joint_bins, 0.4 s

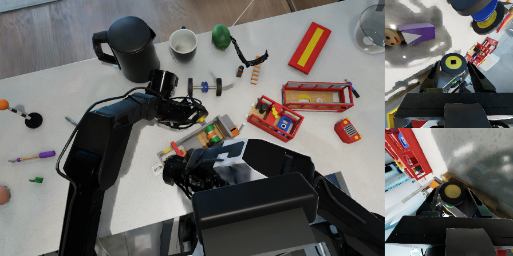R joints 58 144 -94 41 -55 -144, 291 -60 52, 48 -45 -75, -30 73 -62, 59. L joints -29 141 -103 15 -27 -48, 413 -8 52, 1 -66 -75, 29 -72 63, 59. Camera 169 52 816, 26 -5 -96, -18 -98 0

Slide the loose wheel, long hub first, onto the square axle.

129 128 127 130 128 129 46 124 125 137 120 130 125 47
